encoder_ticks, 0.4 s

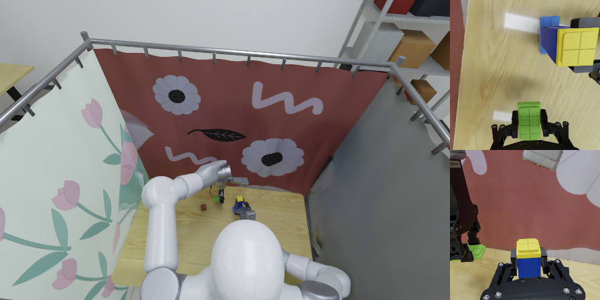R joints 30 28 -85 -87 35 -25 -51, 480 -6 131, 95 32 1, 32 -95 0, 31. L joints -98 12 127 -63 -64 49 -43, 503 107 119, 1 0 -100, -95 -31 -1, 31. Camera -62 60 1230, 63 4 -77, 10 -99 3
2386,2371,1078,1053,2443,1763,1468,31,935,2187,3498,1328,1321,2604,1556,31

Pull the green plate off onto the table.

2386,2371,1078,1053,2443,1763,1468,20,1054,2184,3523,1417,1343,2524,1592,20
